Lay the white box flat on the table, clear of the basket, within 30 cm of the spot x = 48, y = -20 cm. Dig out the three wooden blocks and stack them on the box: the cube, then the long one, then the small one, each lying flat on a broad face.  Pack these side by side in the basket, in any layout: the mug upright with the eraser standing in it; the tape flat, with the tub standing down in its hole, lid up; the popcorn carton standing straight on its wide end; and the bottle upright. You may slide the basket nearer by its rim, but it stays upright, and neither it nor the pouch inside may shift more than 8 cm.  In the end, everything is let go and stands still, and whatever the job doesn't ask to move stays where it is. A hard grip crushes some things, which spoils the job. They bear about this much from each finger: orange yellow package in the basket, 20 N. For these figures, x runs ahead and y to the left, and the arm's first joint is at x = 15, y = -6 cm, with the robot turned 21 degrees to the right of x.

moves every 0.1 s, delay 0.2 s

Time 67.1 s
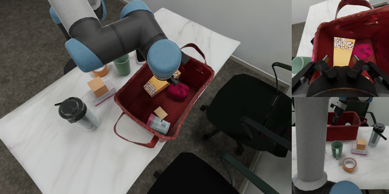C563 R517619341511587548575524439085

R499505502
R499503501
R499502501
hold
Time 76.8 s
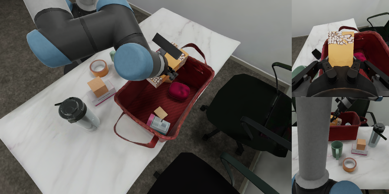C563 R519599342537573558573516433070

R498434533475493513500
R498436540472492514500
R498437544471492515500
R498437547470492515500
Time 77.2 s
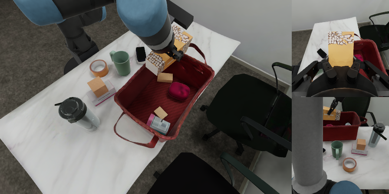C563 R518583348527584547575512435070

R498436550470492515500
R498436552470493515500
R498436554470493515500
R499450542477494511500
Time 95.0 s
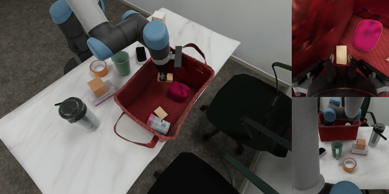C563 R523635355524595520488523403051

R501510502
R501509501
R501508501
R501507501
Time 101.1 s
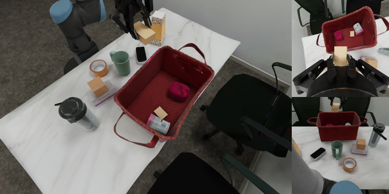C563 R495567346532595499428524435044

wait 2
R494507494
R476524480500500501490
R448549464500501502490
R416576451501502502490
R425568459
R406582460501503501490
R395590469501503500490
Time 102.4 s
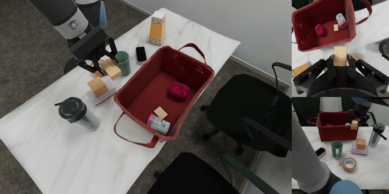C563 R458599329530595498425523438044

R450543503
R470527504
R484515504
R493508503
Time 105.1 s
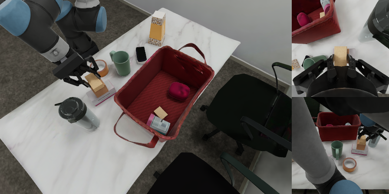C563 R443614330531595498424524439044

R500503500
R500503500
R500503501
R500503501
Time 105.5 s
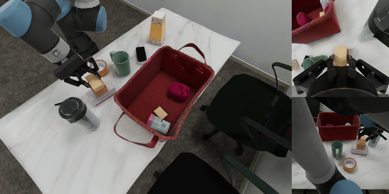C563 R443615330531595498424524439044

R500503501
R500503500
R500500500
hold
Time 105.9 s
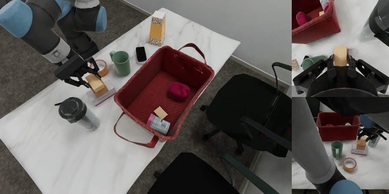C563 R443615330531595498424524439044

hold
R500498501
R500497500
R499496500
R499495500
R499496499
R499496499
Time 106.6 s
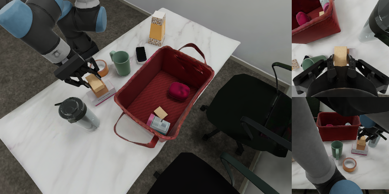C563 R443615330531595499424524439044

R500496499
R500496499
R500496498499500500524
R500497498499500500524
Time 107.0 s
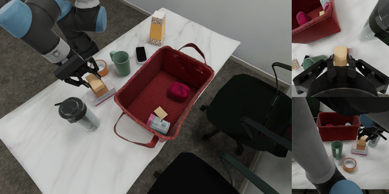C563 R443615331531595499424524439044

R500498499499500500524
R500499499500500500524
R500499500500500500521
R500500500500500500506
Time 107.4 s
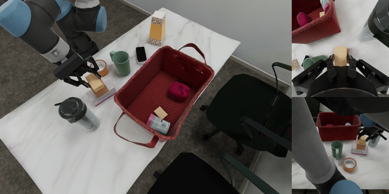C563 R443614330531595498424524439065

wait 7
R500488500
R500475500
R500475500
R500479500
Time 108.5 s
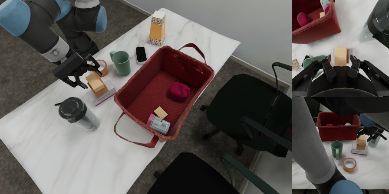C563 R443612330531595498424524439068

R500486500
R500492500
R500495499
R500497499
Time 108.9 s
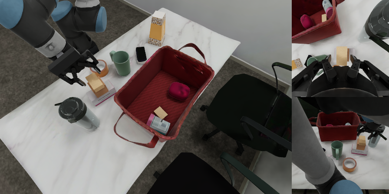C563 R443608330531595499424524439068

R500498499
hold
hold
R502499497499498501500
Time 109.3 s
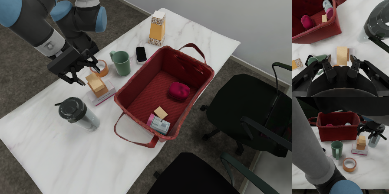C563 R443607330531595498424524439068

R508495491498491502500
R518489482497481504500
R531484471495469506500
R547479461493457508500
R565477453491447510500
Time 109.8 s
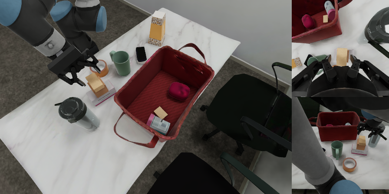C563 R446604326529596500432520429068

R583477449490438511500
R601479449490432512500
R616483454489428513500
R594490467492444510500
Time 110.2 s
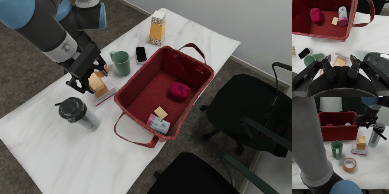C563 R464598314519598503472509404068

R601495475492444510500
R605499484493445509500
R611502491493444510500
R610504498494446509500
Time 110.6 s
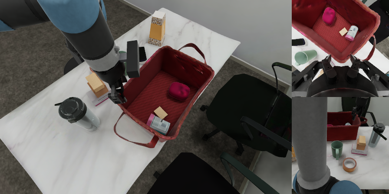C563 R485595307510599503515501401068

R598506503495453508500
R576507506496464506500
R551507505498477504500
R530507504499486503500
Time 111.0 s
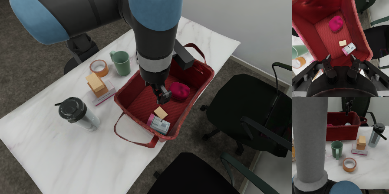C563 R510595305503600500554499416068

R515506502500493502500
R507506501500497501500
R503505501
R502505501
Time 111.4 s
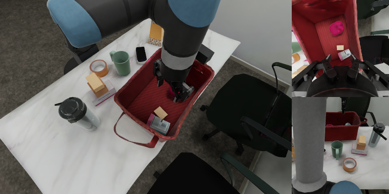C563 R517595306501600499563499423068

R501504501
R500504500
R500503500
hold
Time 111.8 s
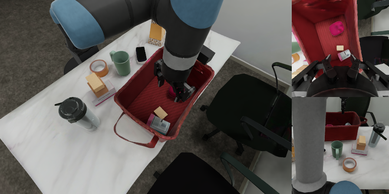C563 R517596306500600499564499423068

hold
hold
R500513499
R503544496
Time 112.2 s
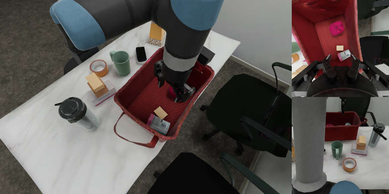C563 R517597306500600499564499423068

R504585494
R502619496
R501603498
R498606503
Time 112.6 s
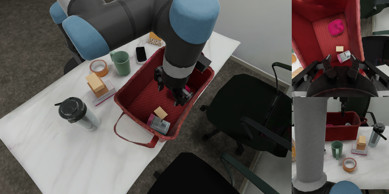C563 R518609305500600499564499423068

R496587505
R496563505
R497540504
R498522502
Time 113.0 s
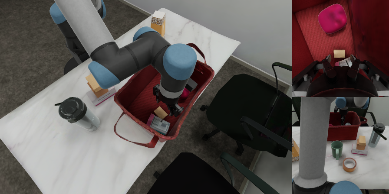C563 R518634306500600499564499423068

R499510501
R499505500
hold
hold
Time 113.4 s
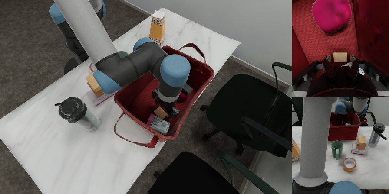C563 R517639306500600499564499423068

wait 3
R500504500
R501515501500499500500
R501520502
R501518502
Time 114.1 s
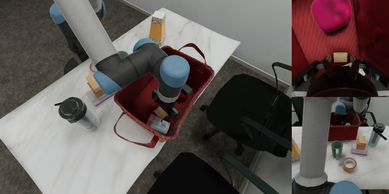C563 R517640306500600499564499423068

R501513501
R501508501
R501504501
R501502501
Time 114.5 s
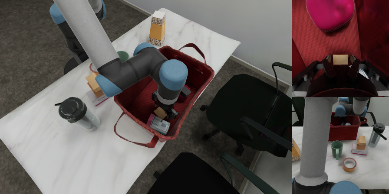C563 R517644306500600499564499423068

hold
hold
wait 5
R500500500500499500460
R500500500500499500460
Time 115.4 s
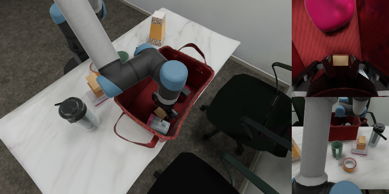C563 R518644306500600499564499424068

R500500500500499500460
hold
R500500500500500500460
R500500500500500500460
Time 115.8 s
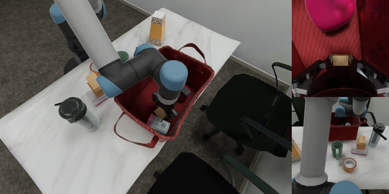C563 R518644306500600499565499424052

R500500500500500500460
R500500500500500500460
hold
hold
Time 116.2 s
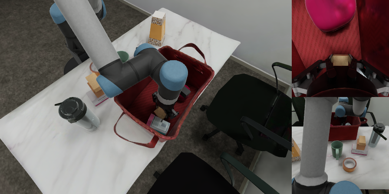C563 R518644307500600499565499424052

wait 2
R500487500
R499475500
R499463500
R500452499
R492443501
R484437504
R472432508
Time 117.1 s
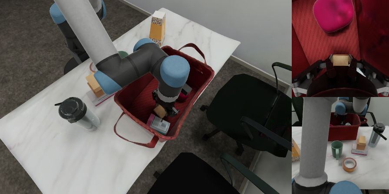C563 R517637307500600500565500424052

R463430510
R454429514
R449429516
R444429518
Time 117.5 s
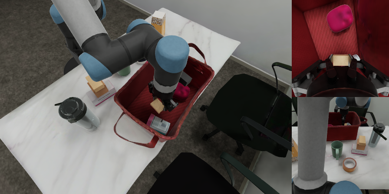C563 R511622309500600500565500424052

R456446514
R454446515
R451445516
R445440518
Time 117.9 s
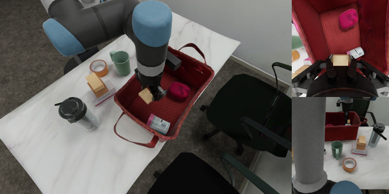C563 R498606314500600500565500424052

R455451514
R468465510
R481479506
R490488503
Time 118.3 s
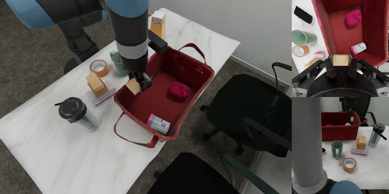C563 R488595317500600500565500424052

R495493502
R497495501
R498496501
R499497500
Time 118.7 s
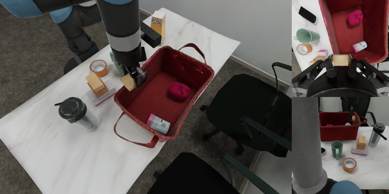C563 R485593318500600500565500424052

hold
hold
hold
hold
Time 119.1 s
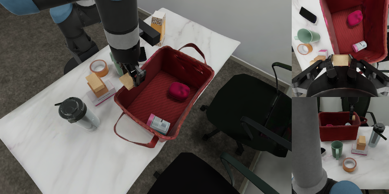C563 R485592318500600499565499424052

R491504501
R465512505500501501490
R432524513
R402537524500502501490
R385547537
R407540533
R415540537500502500490
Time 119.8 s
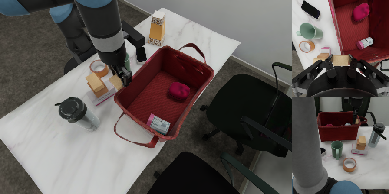C563 R465599323500600500564500423053

R436533533
R456524524
R473516516
R485509509
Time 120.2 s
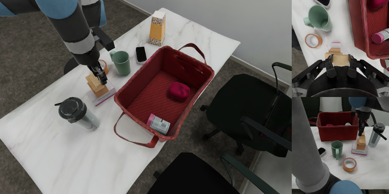C563 R449607330500600500563500423052

R493505504
R497502502
hold
hold
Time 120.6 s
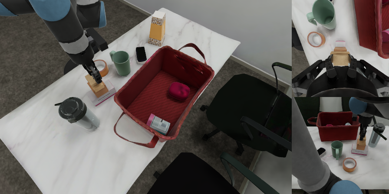C563 R445609332500600500563500422052

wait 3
R501500499
R501501499
R500502499
R500503499
R500504500
R500504500
R500505501
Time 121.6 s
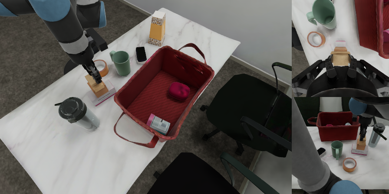C563 R445609332500600499563500422052

R499505501
R499505501
R499505501500501500490
R499506501
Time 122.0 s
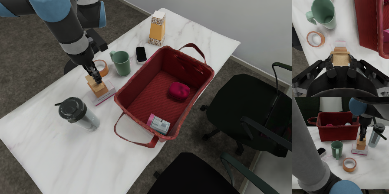C563 R445610332500600499563499422052

R499506501
R499506501
R499506501
R499506501
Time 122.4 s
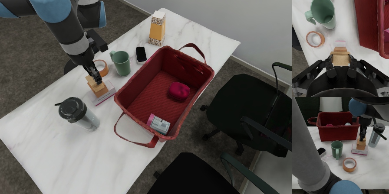C563 R445611332500600499563499422052

R499506501
R499506501
R500500500
hold
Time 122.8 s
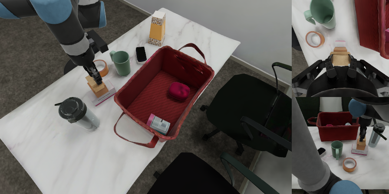C563 R445611332500600498563499422053

hold
hold
hold
hold
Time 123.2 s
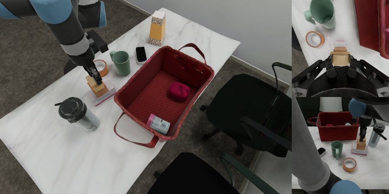C563 R445611332500600499562499422053

hold
R500500500499500500515
R500500500499500500515
R500500500499500500515
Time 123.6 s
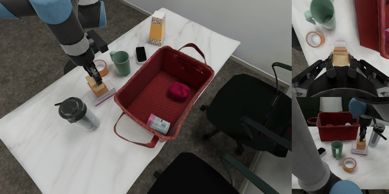C563 R445611332500600499562499422053

R500500501499500500515
R500500501500500500514
hold
hold
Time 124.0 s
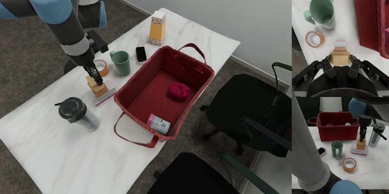C563 R445611332500600499562499422068

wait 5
R500486500
R500472499
R500458499
R500449499
R498443509
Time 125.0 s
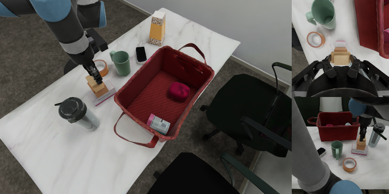C563 R445606332500600499562500422068

R496440520
R493438533
R491437544
R492451537
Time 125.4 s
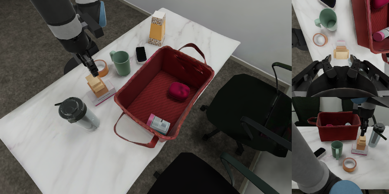C563 R444592336500600499562500422068

R494466527
R497480515
R499489507
R500494502
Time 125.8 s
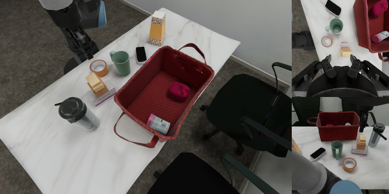C563 R443583344500600499562500422068

R500497500
hold
hold
R500501498
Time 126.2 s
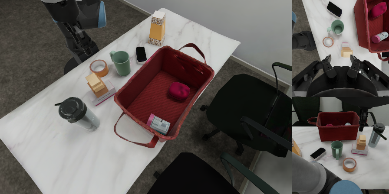C563 R443582345500600499562499422068

R500501498
R500502499
hold
hold
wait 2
